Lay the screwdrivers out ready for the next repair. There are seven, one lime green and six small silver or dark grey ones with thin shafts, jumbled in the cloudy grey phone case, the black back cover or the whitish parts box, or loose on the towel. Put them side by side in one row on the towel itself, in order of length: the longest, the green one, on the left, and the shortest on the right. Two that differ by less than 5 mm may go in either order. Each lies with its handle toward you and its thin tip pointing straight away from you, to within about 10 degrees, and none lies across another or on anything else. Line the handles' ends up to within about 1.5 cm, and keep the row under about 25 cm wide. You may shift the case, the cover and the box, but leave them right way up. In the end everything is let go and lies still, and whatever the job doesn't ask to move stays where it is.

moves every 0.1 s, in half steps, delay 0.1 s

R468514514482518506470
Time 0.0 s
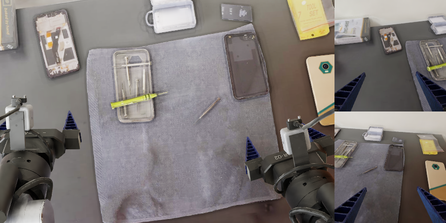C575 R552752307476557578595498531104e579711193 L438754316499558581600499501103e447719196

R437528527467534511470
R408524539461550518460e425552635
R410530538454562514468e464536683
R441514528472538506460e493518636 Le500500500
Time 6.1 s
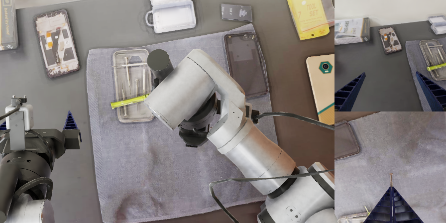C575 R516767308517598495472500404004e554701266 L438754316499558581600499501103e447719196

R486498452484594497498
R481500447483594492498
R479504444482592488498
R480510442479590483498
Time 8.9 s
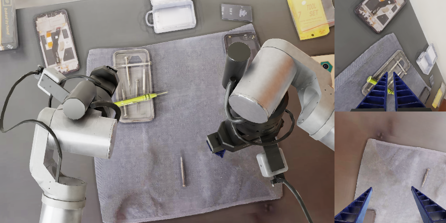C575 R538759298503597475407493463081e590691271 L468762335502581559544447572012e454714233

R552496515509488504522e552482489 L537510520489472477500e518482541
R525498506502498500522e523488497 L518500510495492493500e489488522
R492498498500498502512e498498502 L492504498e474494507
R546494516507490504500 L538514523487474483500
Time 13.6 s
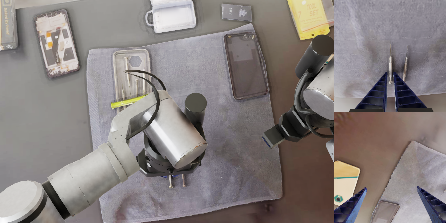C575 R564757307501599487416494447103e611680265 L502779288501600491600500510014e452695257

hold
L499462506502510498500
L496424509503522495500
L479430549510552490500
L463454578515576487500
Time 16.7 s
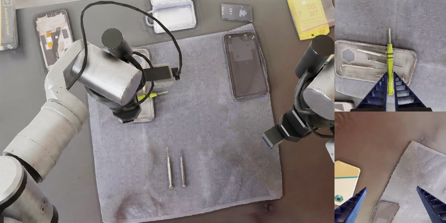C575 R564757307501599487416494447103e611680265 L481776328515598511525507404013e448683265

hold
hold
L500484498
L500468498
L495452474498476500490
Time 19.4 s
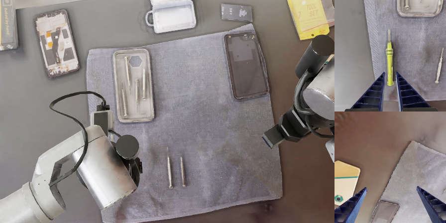C575 R564757307501599487416494447103e611680265 L473770293498598517600501509022e425696245

L514476616510496500490
L513490619510496500493
L511502609508496500500
L507508600506496501500
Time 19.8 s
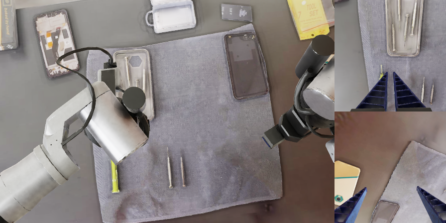C575 R564757307501599487416494447103e611680265 L477768316498597524599500511012e434693254

L502524568
L497536540
L494524517
L497506505
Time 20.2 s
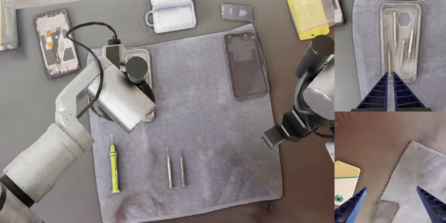C575 R564757307501599487416494447103e611680265 L477773325497597524599500512012e442691258

hold
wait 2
L499510506502498498500
L496524509
L497528505
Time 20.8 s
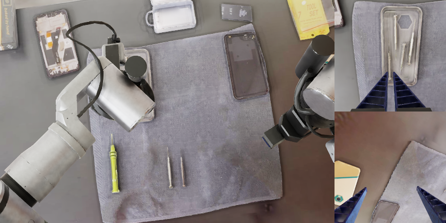C575 R564757307501599487416494447103e611680265 L477775327498597526599499513012e443691259

L497524503
L498516502
L497510503
L500506502500500500488
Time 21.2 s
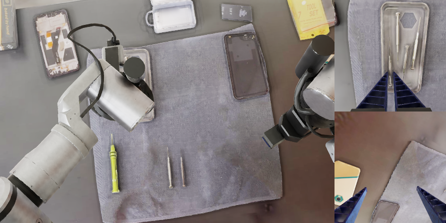C575 R564757307501599487416494447103e611680265 L477779327497597526599499513012e445692259

L500502500500500500488
hold
hold
hold
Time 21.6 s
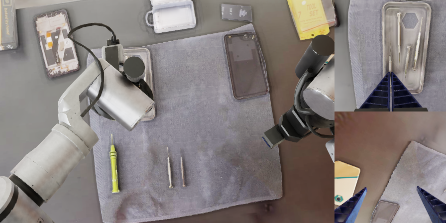C575 R564757307501599487416494447103e611680265 L477779328497597526599499513005e445692259

hold
L500486498
L500468498
L507442485
L518424473
L538450439
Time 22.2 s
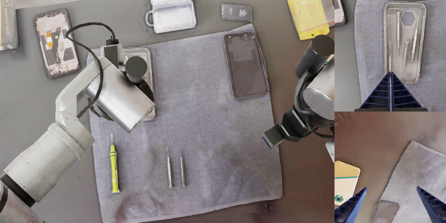C575 R564757307501599487416494447103e611680265 L478769323497597525599500513005e441692257

L548480412502504498496
L552498395500506500496
L551498397
L551504399500506500496
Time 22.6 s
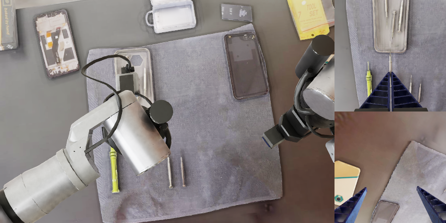C575 R564757307501599487416494447103e611680265 L487767304497597526599500513005e437697252

L550510400500506500496
L536534430
L521556460
L506554483
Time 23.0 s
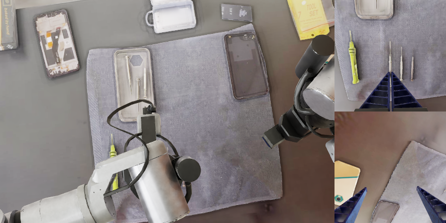C575 R564757307501599487416494447103e611680265 L495773289498597526600500510005e438702247

L499544494
L498524502500500500514
L498510500500500500510
L500500502500500500506
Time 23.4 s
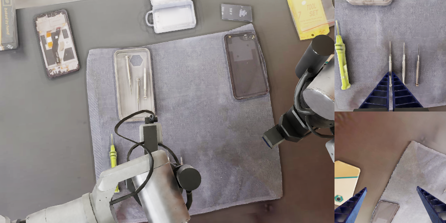C575 R564757307501599487416494447103e611680265 L495779288498597525600500510015e439704244

hold
hold
L499500504
L499500504
L499498504
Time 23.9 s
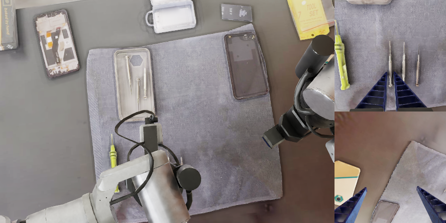C575 R564757307501599487416494447103e611680265 L495779288498597525600500510014e439704245

L499498504
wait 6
L498456510502502500500
L496414520504502499500
L492428574511504498500
L483464615515506499500
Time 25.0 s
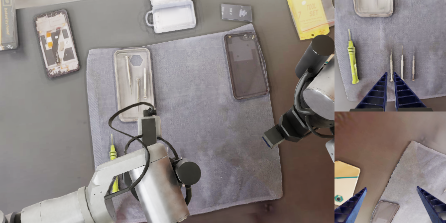C575 R564757307501599487416494447103e611680265 L495768294499596528600499507014e438700249

L472486635516504501500
L472494635516504501500
L474502629514504501500
L475508622512504501500
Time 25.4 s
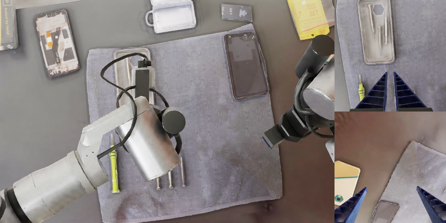C575 R564757307501599487416494447103e611680265 L490767322500592539600499502014e441694255

L483526586508502502500
L488542557
L495530523
L493510505
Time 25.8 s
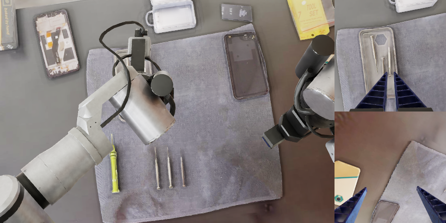C575 R564757307501599487416494447103e611680265 L488772335500591542600500501014e447692259

hold
hold
L501514506
L503528513
L502530511
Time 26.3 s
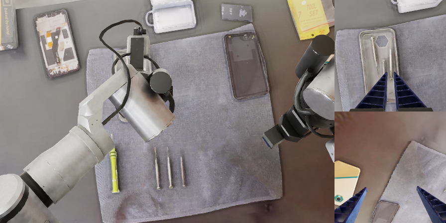C575 R564757307501599487416494447103e611680265 L488775337500591542600499501014e449692259

L498524508
L497516505
L499512504
L500508502500498500486
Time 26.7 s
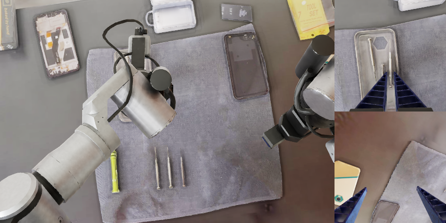C575 R564757307501599487416494447103e611680265 L488778338500591542600500501014e453692260

L502504500500498500486
hold
Le497492505
Le495492505
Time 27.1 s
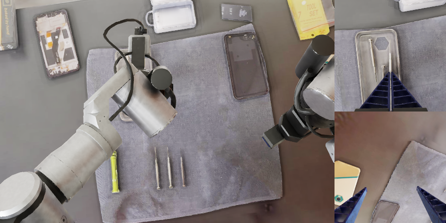C575 R564757307501599487416494447103e611680265 L488778339500591542600499502005e454692260

L496502499
L496502499
L497502497
L497502497
L498502498
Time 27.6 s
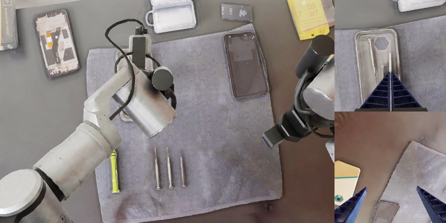C575 R564757307501599487416494447103e611680265 L488778339500591542600499502005e453691261

hold
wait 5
L498486498
L498468498
L498442479
